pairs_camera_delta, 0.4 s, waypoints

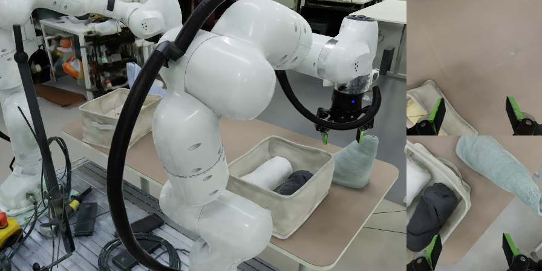R 382 16 1074, 7 83 56, 100 -4 -6, 87. L -75 -178 1445, 16 83 53, 47 41 -78, 87. Camera 732, 0 -88 -47

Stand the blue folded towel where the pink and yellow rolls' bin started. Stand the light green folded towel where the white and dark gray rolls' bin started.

R: position x=+30 y=-22 z=+19 rotation rx=-1.1 ry=-12.3 rz=-7.9 | L: position x=-63 y=-53 z=+82 rotation rx=-2.4 ry=+5.5 rz=+5.1 grip=-1
